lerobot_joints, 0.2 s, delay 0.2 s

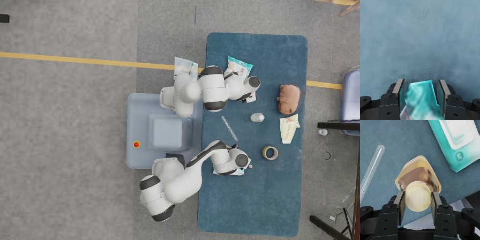R joints 22 -30 9 -153 5 123 7, 317 -61 255, 1 0 -100, -43 -90 0, 29. L joints 7 8 3 -153 -25 159 57, 397 324 37, 1 -14 -99, -93 -37 5, 36. Camera -56 107 2014, 3 0 -100, 99 11 3
{"right_j1.pos": 21.8, "right_j2.pos": -30.3, "right_j3.pos": 8.5, "right_j4.pos": -153.1, "right_j5.pos": 4.9, "right_j6.pos": 123.1, "right_j7.pos": 7.1, "right_grip.pos": 34, "left_j1.pos": 7.2, "left_j2.pos": 8.4, "left_j3.pos": 3.0, "left_j4.pos": -153.1, "left_j5.pos": -24.7, "left_j6.pos": 158.9, "left_j7.pos": 56.9, "left_grip.pos": 42}

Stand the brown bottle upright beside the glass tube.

{"right_j1.pos": 23.5, "right_j2.pos": -20.5, "right_j3.pos": 11.8, "right_j4.pos": -143.2, "right_j5.pos": 4.8, "right_j6.pos": 122.8, "right_j7.pos": 10.7, "right_grip.pos": 16, "left_j1.pos": 7.2, "left_j2.pos": 8.5, "left_j3.pos": 2.9, "left_j4.pos": -153.1, "left_j5.pos": -25.1, "left_j6.pos": 159.2, "left_j7.pos": 57.1, "left_grip.pos": 70}
